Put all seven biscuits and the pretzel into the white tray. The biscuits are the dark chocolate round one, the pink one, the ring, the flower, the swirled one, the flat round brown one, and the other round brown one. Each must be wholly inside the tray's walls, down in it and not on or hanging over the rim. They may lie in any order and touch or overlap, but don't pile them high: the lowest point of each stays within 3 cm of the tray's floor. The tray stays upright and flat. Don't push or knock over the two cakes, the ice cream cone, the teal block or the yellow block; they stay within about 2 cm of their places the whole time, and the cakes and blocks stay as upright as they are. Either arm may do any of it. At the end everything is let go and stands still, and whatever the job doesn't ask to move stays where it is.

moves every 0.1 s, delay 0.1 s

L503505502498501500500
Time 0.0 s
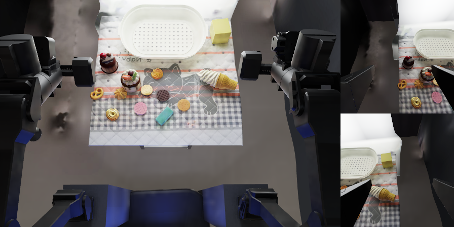C572 R561643334502564577600500498086 L434645332501566575600501498087

L513517506493504500500
L526534511486508501500
L538551511479511502500
L547564507474514503500
L552572500472515505500
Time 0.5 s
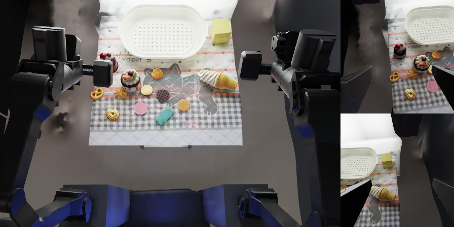C572 R561643334502564577600500498086 L448665336508584553599501483087

L553574491471516507500
L551573481471515509500
L544566475474514509500
L535556474478512509500
L525542477484510508500
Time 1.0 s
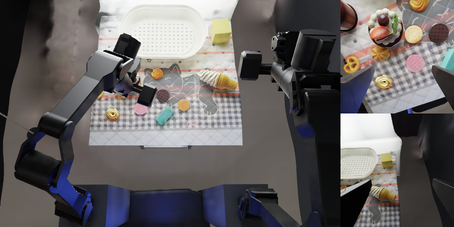C572 R561643334502564577600500498086 L471699326503600507591500458087

L514525485490506505500
L506509495496502502500
hold
hold
hold
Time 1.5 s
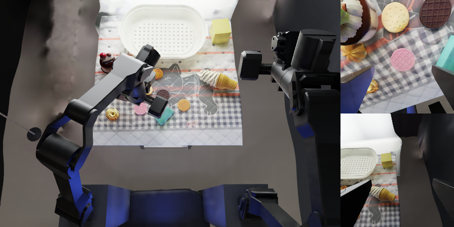C572 R561643334502564577600500498086 L475705322499600498589500454087

hold
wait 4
L500505500500500500470
L501510500500500499470
L501511499500499499484
L501510499500499500506
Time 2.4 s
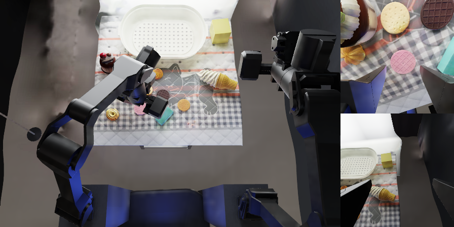C572 R561643334502564577600500497086 L475708322500600498589499454057

L500509499
L500509499
L500508500
L500506500
L499504500
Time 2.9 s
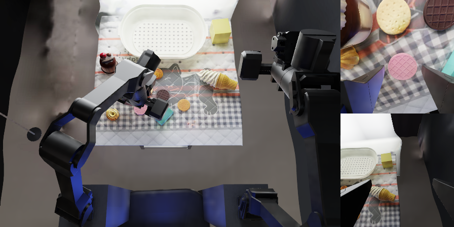C572 R561643334502564577600500497086 L476712322500600498589499455056

L500504499
L500502500500500500476
L500501500500501500476
L500500500500501500488
L500500499500500500493
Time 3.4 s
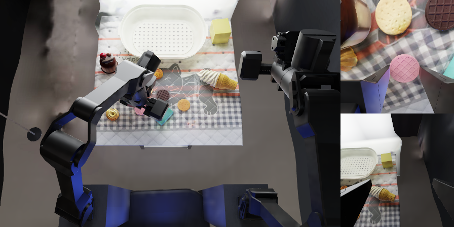C572 R561643334502564577600500497086 L475713322500600498589499454040

L500500500500500500493
L499500500500500500493
L500494500
L500488500
L500484500
L500486500
L500492500
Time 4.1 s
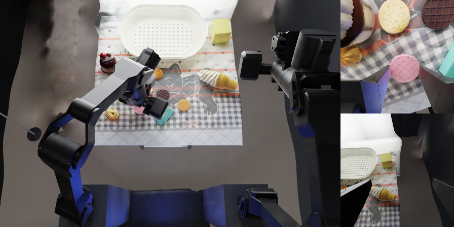C572 R561643334502564577600500497086 L475708322500600498589499454040

L499498500
hold
hold
L505493506503500499490
L516475521509499496490
L527453536517498493490
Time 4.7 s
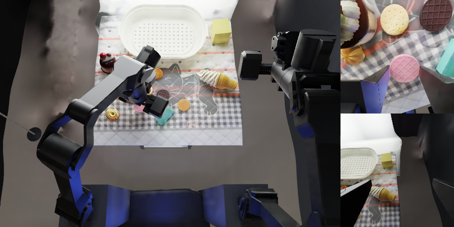C572 R561643334502564577600500497086 L478704325501600503589500454039

L532438542521498490504
L529439535519498490500
L519456522513498493500
L509481508505499497500
L502497501
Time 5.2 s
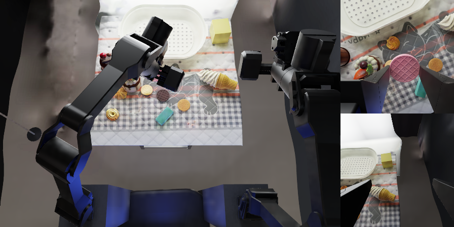C572 R561643334502564577600500497086 L489682340513595529590501457039

hold
hold
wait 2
L502501508501500499500
L506506529505498497500
L508514557509497495500
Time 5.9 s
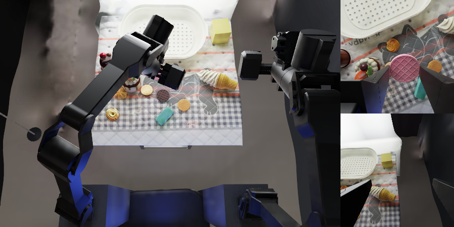C572 R561643334502564577600500497086 L490683344514594531591500458039

L507522580513496493500
L502527593516495492500
L494531595517494493500
L488533589517495494500
L482531576516495495500
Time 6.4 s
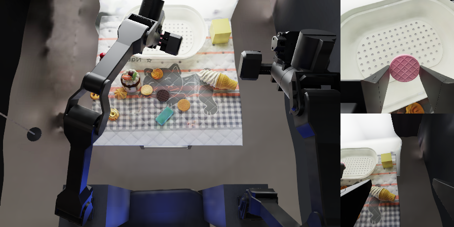C572 R561643334502564577600500497086 L488700391520579558595500467039

L481525558513496496500
L488516534508498498500
L496506513503499499500
L500501502
hold
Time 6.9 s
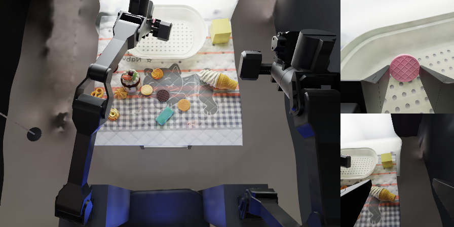C572 R561643334502564577600500497086 L483707403520573565595500470039

hold
hold
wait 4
L499502500500500500517
L500501501500500500517
L501502500500500500510
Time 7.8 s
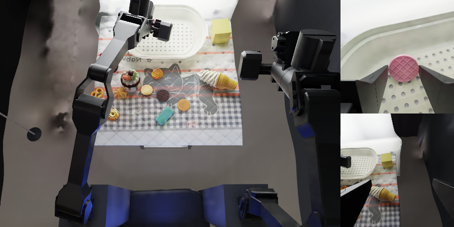C572 R561643334502564577600500497086 L483707403520573565595500470056

hold
hold
hold
hold
L499498497499500500500
L494492488497501502500
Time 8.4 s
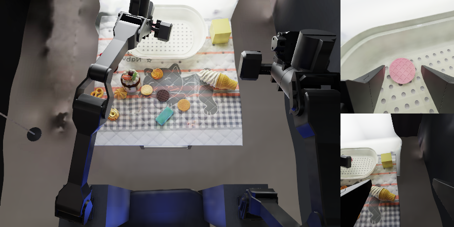C572 R561643334502564577600500497086 L483707403520573565596500470054

L489484475494501503500
L483477462491501504500
L476475450489501505500
L472474438488501506500
L470475429487501506500
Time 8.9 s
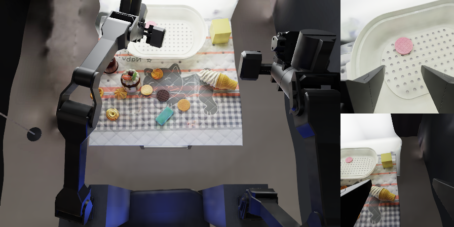C572 R561643334502564577600500497086 L473694379515585551595502469054

L471478424486502506500
L470483423487501506500
L473489426488501505500
L478493435490501503500
L483496449492501502500
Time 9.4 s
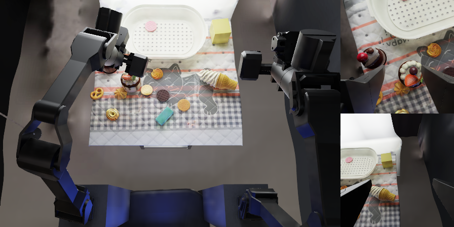C572 R561643334502564577600500497086 L461685346510594534594502467054

L489498469495501502500
L496500487
L499500498
hold
hold
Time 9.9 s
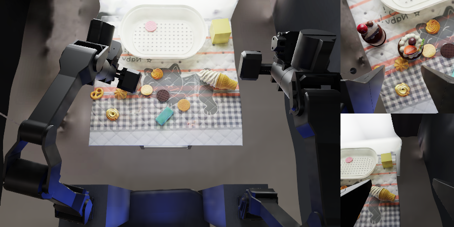C572 R561643334502564577600500497086 L458685338508595529594502466054

hold
L496517490494500502500
L488552464482500505500
L479576438471501508500
L481563442474501507500
L490527471488500504500
L498506493
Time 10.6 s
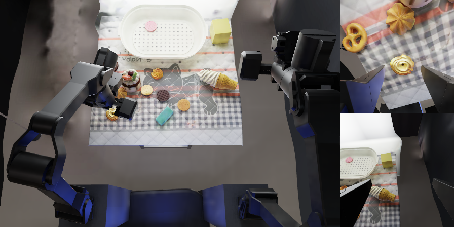C572 R561643334502564577600500497086 L452707318500600498593499464054

hold
hold
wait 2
L499505500
L500509501
L499510501
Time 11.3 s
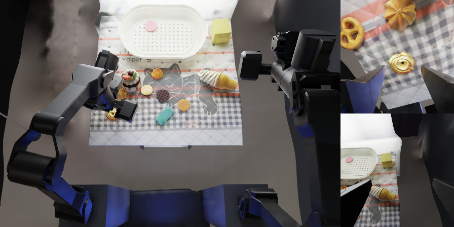C572 R561643334502564577600500497086 L452709318500600498594499465054

L499509500
L500509500
L500507500
L500505500
L499504499
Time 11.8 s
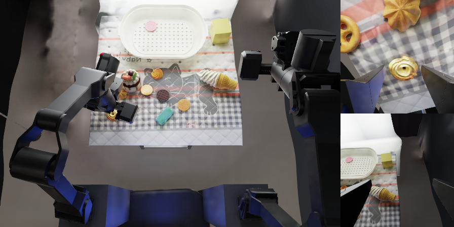C572 R561643334502564577600500497086 L452712318500600498594499465054

L499503500500500500476
L500501500500501500476
L500501500500500500489
L500500500500500500492
L500501499500500500492
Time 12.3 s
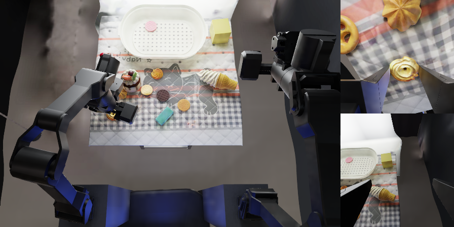C572 R561643334502564577600500497086 L452713318500600498593499464039

L500500501500500500492
L499495499
L500488500
L501484500
L500486500
L500493501
L501498500
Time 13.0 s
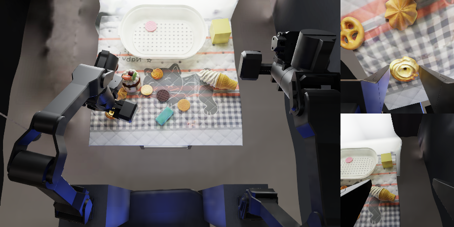C572 R561643334502564577600500497086 L452708318500600498593499464039

hold
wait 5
L502493507503500499490
L508474523509500497490
L515452538516500495490
L518436543520500494490
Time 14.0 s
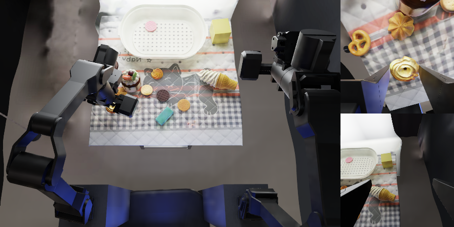C572 R561643334502564577600500497086 L455698326503599510593501464039

L517437535519501494490
L511455522513501496490
L505481509505500498490
L501497501
hold
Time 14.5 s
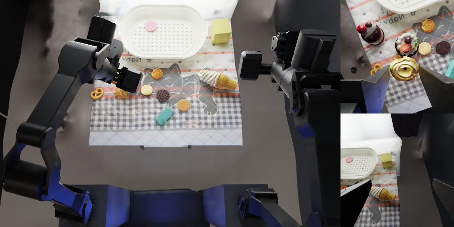C572 R561643334502564577600500497086 L460681337509596528593502464039

hold
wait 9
L502501505
L508502518503500499490
L516505535506500498490
L525508550508501497490
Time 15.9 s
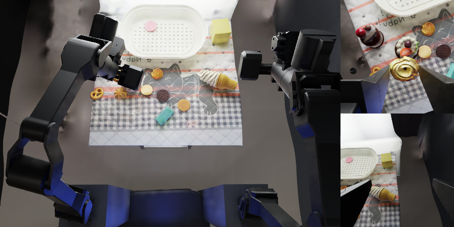C572 R561643334502564577600500497086 L462682343510595531593502464039

L532513561510501496490
L537518566511501495490
L541523567511501495490
L542526564511501495490
L541528558511500494490
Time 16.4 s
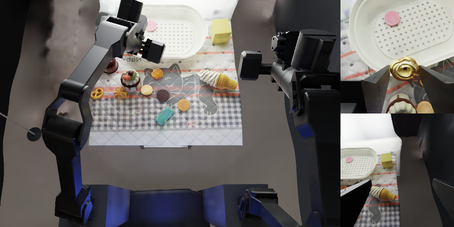C572 R561643334502564577600500497086 L480694375517587546593501463039

L537528548510500494490
L532526538509501495490
L524521528507501496490
L514512517504500498490
L505504507
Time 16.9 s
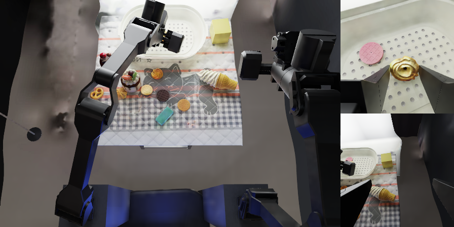C572 R561643334502564577600500497086 L495708392524579557592499462039

L500499502
hold
L500497501
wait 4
L500502500500500500517
L500501500501500500517
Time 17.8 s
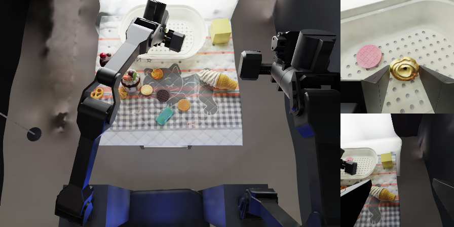C572 R561643334502564577600500497086 L495708392524579557593500462050

L500502500500500500512
L500502500
hold
hold
hold
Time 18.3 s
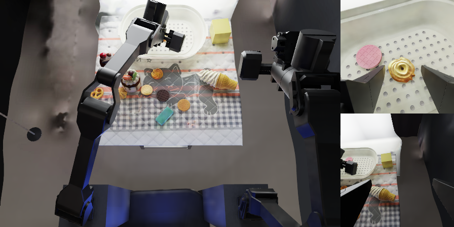C572 R561643334502564577600500497086 L495708392524579557593500462054

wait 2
L495498498500501501500
L483492493498503505500
L466483487497505509500
L450474478495507513500
L440471468494509515500
L436469458492511516500
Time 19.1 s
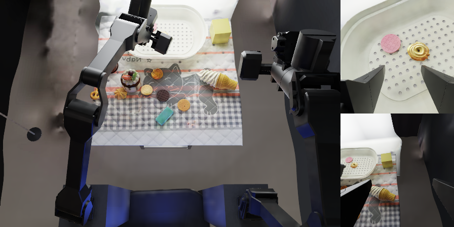C572 R561643334502564577600500497086 L473697381515587548586513451054

L436470450491513516500
L440474445490513514500
L448476444491513512500
L457481448492511509500
L470487458493509506500
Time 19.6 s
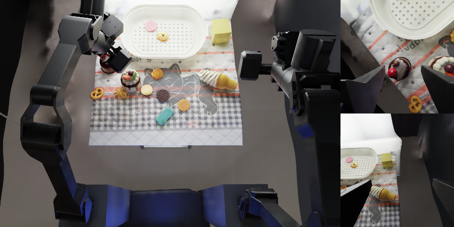C572 R561643334502564577600500497086 L447683356506595532570518431054

L483492473495505503500
L494498488498502501500
L499499498
hold
hold
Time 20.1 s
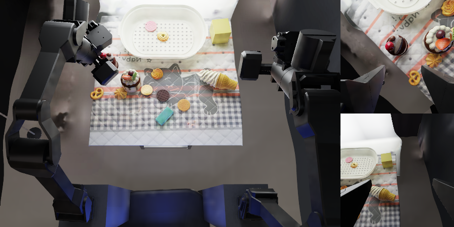C572 R561643334502564577600500497086 L444682351506596529568518429054

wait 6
L495518493494502502500
L483556474482506506500
L473582455473509508500
L477569456476509506500
L490531478489505502500
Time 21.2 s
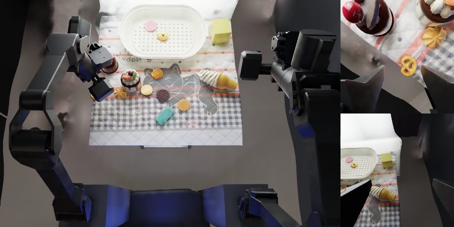C572 R561643334502564577600500497086 L437706336500600500559500419054

L498506496
hold
hold
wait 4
L500504500
L500509499
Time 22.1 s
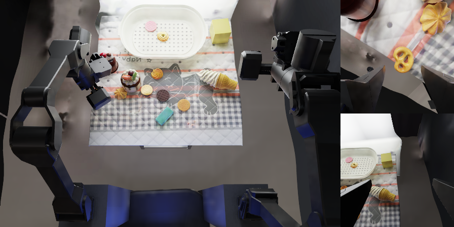C572 R561643334502564577600500497086 L436707336500600499558499419054

L500511499
L500510499
L500509499
L500508498
L500506498
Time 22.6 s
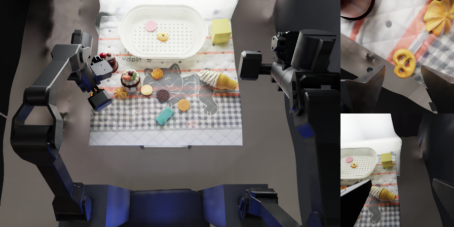C572 R561643334502564577600500497086 L436712335500600499558499419054

L500506499
L500503500500500500468
L500502499499500500468
L501501499499500500482
L500501500500500500493
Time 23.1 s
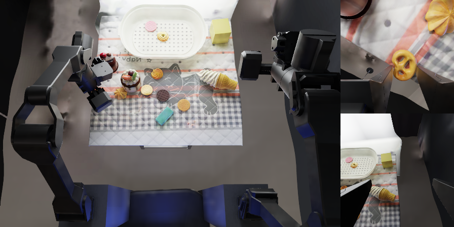C572 R561643334502564577600500497086 L436713335500600499558499419030

L501501499500500500493
L500501499499500500493
L500494499
L500489499
L500485500
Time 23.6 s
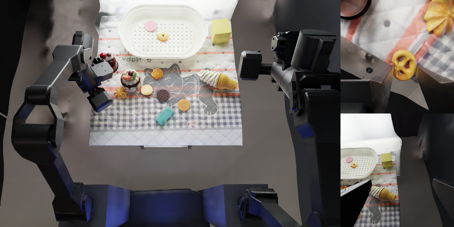C572 R561643334502564577600500497086 L436711335500600498558498419031

L500486501
L500492500
L500497501
hold
hold
